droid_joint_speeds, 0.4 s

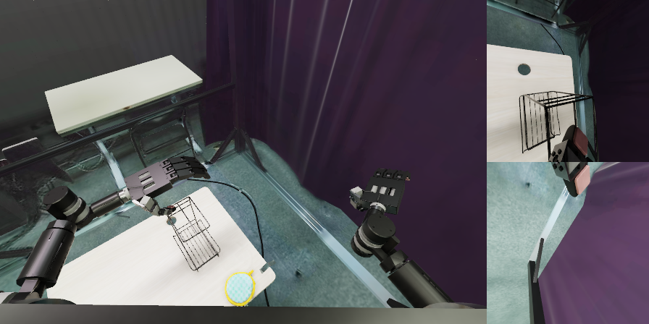R joints 121 -78 -126 -68 -62 63 66, 613 -505 258, 75 13 -65, 13 -99 -4, 117, tips -37 84 167, 69 210 227, 65 238 202, 64 257 170. L joints 55 73 93 49 67 66 102, 599 271 303, -32 -86 -39, -94 26 20, 122, tips -34 -91 164, 69 -223 214, 65 -250 189, 61 -267 155. Torso joints 161. Base. Camera 109 0 1059, 67 2 -74, 1 -100 -1

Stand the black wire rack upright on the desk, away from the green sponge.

[0.00, 0.00, 0.00, 0.00, 0.00, 0.00, 0.00, 0.00, 0.000, 0.000, 0.000, 0.000, 0.000, 0.000, 0.000, 0.000, 0.000, 0.000, 0.000, 0.000, -0.01, -0.03, -0.15, -0.07, 0.03, 0.56, -0.06, 0.00, 0.000, 0.000, 0.000, 0.000, 0.000, 0.000, 0.000, 0.000, 0.000, 0.000, 0.000, 0.000, 0.000, 0.000, 0.000, 0.000]
